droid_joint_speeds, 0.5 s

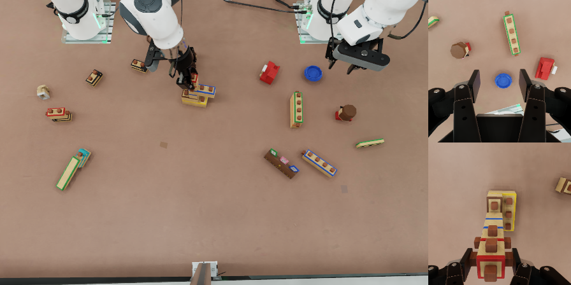R joints 38 10 14 -126 8 149 146, 361 -36 175, 3 24 -97, -98 20 1, 54. L joints -72 -35 48 -133 27 106 -18, 414 405 332, 0 0 -100, -35 -94 -1, 52. Camera 885 16 1050, -32 2 -95, 1 100 2

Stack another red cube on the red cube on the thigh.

[0.00, -0.05, 0.01, 0.01, 0.01, -0.01, 0.00, 0.17, 0.00, 0.00, 0.00, 0.00, 0.00, 0.00, 0.00, 0.42]
